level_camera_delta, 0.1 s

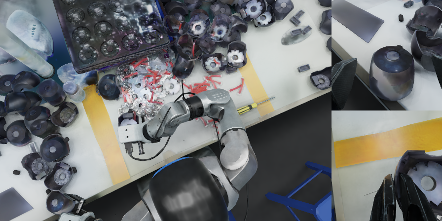R -116 874 57, -63 76 -17, -19 6 98, 6. L -327 883 -158, -88 35 33, 35 0 93, 81. Camera 958, 0 99 17, 100 0 0

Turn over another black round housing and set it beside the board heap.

R551466527484526513494 L487532507497496493501
